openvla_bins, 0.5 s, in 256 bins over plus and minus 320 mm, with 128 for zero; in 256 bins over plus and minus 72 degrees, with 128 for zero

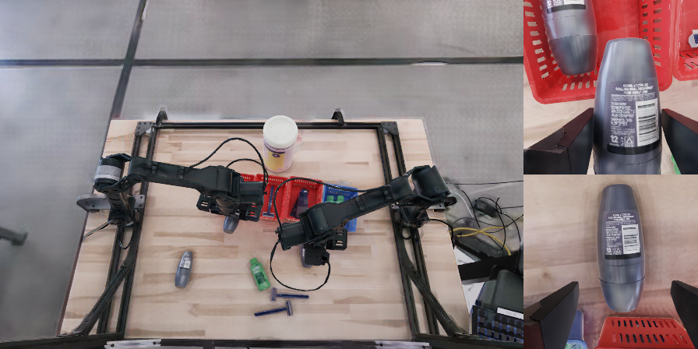R 148 204 974, 1 40 92, -99 -10 6, 63. L -88 124 991, 6 43 90, 97 19 -16, 43. Camera 1050, -1 -41 -91

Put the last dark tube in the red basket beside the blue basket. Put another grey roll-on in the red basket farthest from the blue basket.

128 128 128 128 128 128 205 130 101 140 128 127 119 93
